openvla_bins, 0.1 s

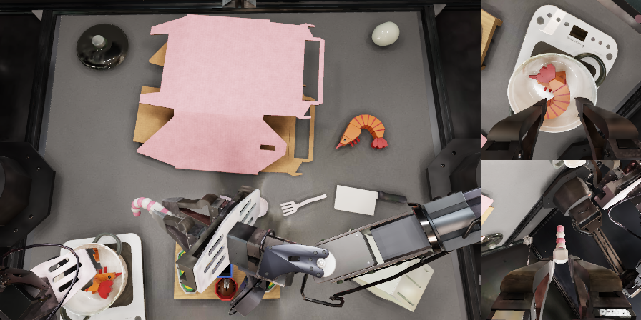R -100 68 463, -87 -18 46, -48 50 -72, 14. L -265 196 573, 2 25 97, -85 52 -11, 35. Camera 698, -1 -24 -97

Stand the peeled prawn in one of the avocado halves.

128 128 128 128 128 128 0 130 121 117 122 128 124 177
